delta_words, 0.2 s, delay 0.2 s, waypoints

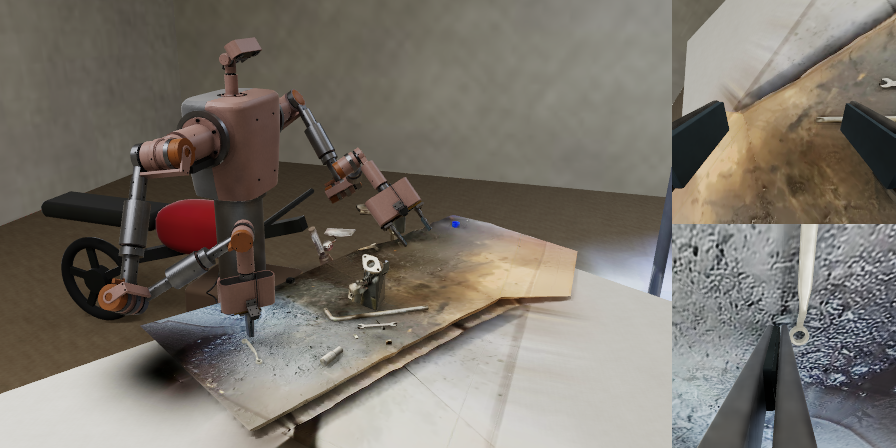R -230 835 1450, 1 100 -1, -89 1 -45, 0. L 232 640 1667, 55 68 -48, -84 45 -31, 78. Camera 865, 0 34 94, 100 0 0

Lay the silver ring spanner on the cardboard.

R right 4 up 23 near 14 tipaway 0 open 30 L right 0 tipaway 0
